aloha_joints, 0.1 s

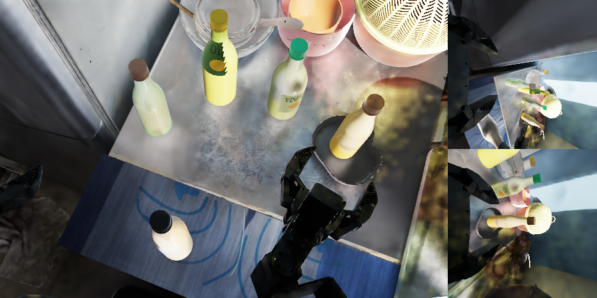R joints 13 -13 32 -114 -16 15 -50, 449 -135 127, 92 -21 -33, -23 -97 0, 103. L joints 56 6 46 -160 24 48 -34, 266 338 232, 79 -20 -58, -24 -97 0, 108. Camera 156 -22 850, 32 12 -94, 36 -93 0
[0.969, 0.112, 0.809, -2.792, 0.411, 0.840, -0.591, 1.00, 0.223, -0.226, 0.555, -1.987, -0.287, 0.259, -0.873, 0.96]

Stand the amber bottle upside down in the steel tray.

[0.969, 0.112, 0.809, -2.792, 0.411, 0.840, -0.591, 1.00, 0.147, -0.208, 0.625, -1.739, -0.233, 0.034, -0.885, 0.95]
